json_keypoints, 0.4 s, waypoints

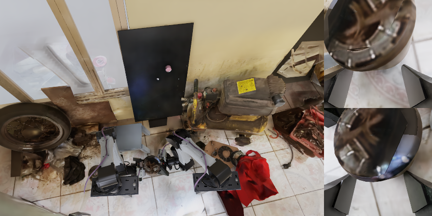R 156 21 55, -3 87 -49, 93 -16 -33, 86. L 160 135 46, 18 -85 -49, -94 0 -35, 86. Camera -112 34 1413, 46 -3 -89, -4 -100 1
{"right": {"points": [158.7, -83.2, 113.9, 106.3, 29.7, 72.4, 205.0, 12.6, 37.2]}, "left": {"points": [138.1, 237.2, 104.6, 110.1, 134.7, 27.5, 210.0, 135.0, 64.3]}}

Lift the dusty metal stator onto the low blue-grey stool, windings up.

{"right": {"points": [154.1, -87.5, 110.1, 104.0, 26.2, 67.3, 203.7, 7.0, 33.5]}, "left": {"points": [142.3, 237.3, 104.4, 114.5, 135.4, 26.4, 214.1, 134.6, 65.2]}}
